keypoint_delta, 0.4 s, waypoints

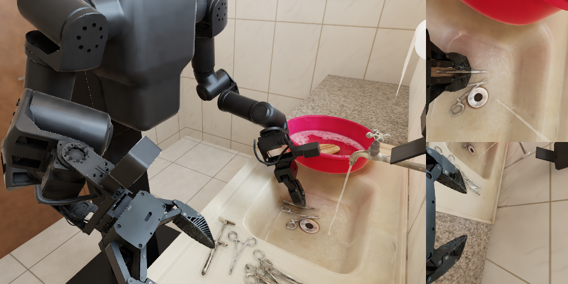R 1 369 246, 78 60 -20, -27 2 -96, 95. L 307 654 730, 46 87 -19, -38 0 -93, 5. Camera 675, 0 49 87, 100 0 0

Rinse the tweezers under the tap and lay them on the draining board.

L494469504518491501513490491
